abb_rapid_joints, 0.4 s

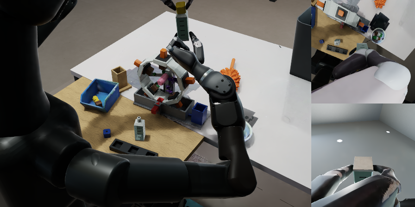R joints -55 -36 25 -2 -137 5 -44, 500 -85 392, 82 45 35, -44 89 -13, 32, tips -14 87 168, -12 133 175, -20 99 121, -39 101 117, -57 106 111. L joints -115 21 -48 41 2 -4 -61, 484 -82 479, 1 -19 -98, 48 -86 17, 24, tips 8 101 163, 7 147 175, 24 114 117, 31 107 108, 55 106 110. Camera -214 -485 834, 62 44 -65, 57 -82 -2
T_ROB_R: MoveAbsJ [-54.8,-35.6,24.9,-1.6,-137.4,4.8,-43.8], vmax, fine, tool0;
T_ROB_R: g_MoveTo 32.1;
T_ROB_R: Set_thumb [-13.8,86.9,167.7];
T_ROB_R: Set_index [-12.2,133.4,174.7];
T_ROB_R: Set_middle [-20.1,98.5,121.2];
T_ROB_R: Set_ring [-39.3,100.6,116.9];
T_ROB_R: Set_little [-57.2,106.4,111.3];
T_ROB_L: MoveAbsJ [-115.2,21.5,-48.1,40.7,2.0,-4.4,-61.4], vmax, fine, tool0;
T_ROB_L: g_MoveTo 24.3;
T_ROB_L: Set_thumb [8.0,100.6,163.3];
T_ROB_L: Set_index [6.9,147.1,175.4];
T_ROB_L: Set_middle [24.0,113.7,116.9];
T_ROB_L: Set_ring [30.9,106.5,108.3];
T_ROB_L: Set_little [54.8,106.0,110.2];

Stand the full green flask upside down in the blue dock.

T_ROB_R: MoveAbsJ [-55.2,-35.8,25.1,-1.2,-137.0,4.9,-43.8], vmax, fine, tool0;
T_ROB_R: g_MoveTo 0.0;
T_ROB_R: Set_little [-57.1,106.4,111.2];
T_ROB_L: MoveAbsJ [-115.3,21.5,-48.1,41.0,1.9,-4.4,-61.3], vmax, fine, tool0;
T_ROB_L: g_MoveTo 0.0;
T_ROB_L: Set_thumb [8.0,100.4,163.4];
T_ROB_L: Set_little [54.8,106.1,110.0];
